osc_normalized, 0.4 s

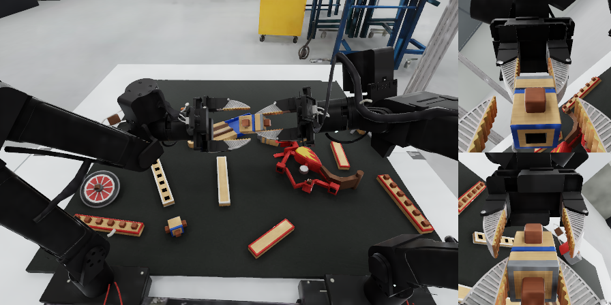R 207 -52 295, 17 95 -26, 71 6 70, 30. L 208 -6 290, -3 -100 9, -70 -4 -71, 58. Camera -195 -3 566, 75 4 -66, 4 -100 -1

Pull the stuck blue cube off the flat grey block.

[0.000, 0.000, 0.000, 0.000, 0.000, 0.000, 1.00, 0.000, -0.001, -0.002, 0.000, 0.000, 0.000, -0.26]
